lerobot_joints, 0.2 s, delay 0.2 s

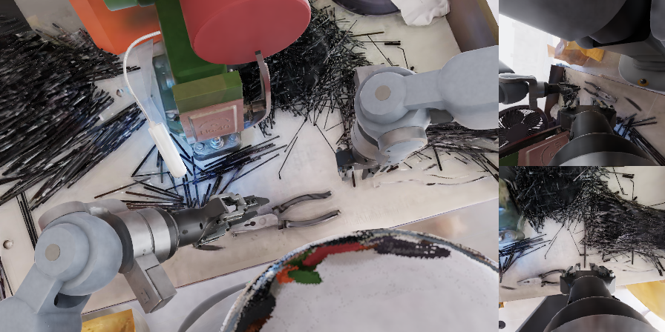R joints -146 -34 81 124 158 -10 60, 268 -202 12, -7 1 -100, -14 -99 0, 29. L joints 68 -43 -7 -135 39 -28 54, 241 -17 116, 12 -78 -62, -23 59 -78, 34. Camera 89 37 943, 26 -7 -96, -26 -97 0
{"right_j1.pos": -145.7, "right_j2.pos": -34.3, "right_j3.pos": 81.1, "right_j4.pos": 123.6, "right_j5.pos": 157.8, "right_j6.pos": -10.2, "right_j7.pos": 59.6, "right_grip.pos": 28, "left_j1.pos": 67.6, "left_j2.pos": -42.6, "left_j3.pos": -6.8, "left_j4.pos": -134.9, "left_j5.pos": 38.9, "left_j6.pos": -28.1, "left_j7.pos": 53.9, "left_grip.pos": 33}

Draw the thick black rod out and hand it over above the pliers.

{"right_j1.pos": -145.8, "right_j2.pos": -34.3, "right_j3.pos": 81.1, "right_j4.pos": 123.5, "right_j5.pos": 157.6, "right_j6.pos": -10.2, "right_j7.pos": 59.5, "right_grip.pos": 0, "left_j1.pos": 67.6, "left_j2.pos": -42.6, "left_j3.pos": -6.8, "left_j4.pos": -134.9, "left_j5.pos": 38.9, "left_j6.pos": -28.1, "left_j7.pos": 53.9, "left_grip.pos": 34}
